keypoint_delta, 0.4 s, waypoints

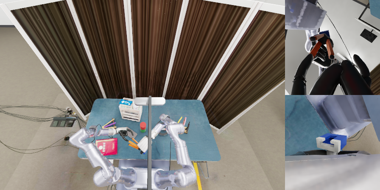R 1 1043 255, -5 98 -18, -55 -18 -81, 17, tips -12 98 109, -31 110 139, -31 74 86, -43 74 67, -58 71 57. L -113 1067 360, 84 -6 -54, 50 47 73, 76, tips 26 81 134, 44 142 146, 34 77 77, 47 83 63, 62 81 51. Camera 1289, 0 79 62, 100 0 0

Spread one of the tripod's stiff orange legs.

R496493502488496477506501506t500500500i500500500 L499500500498499497503503504t500499501
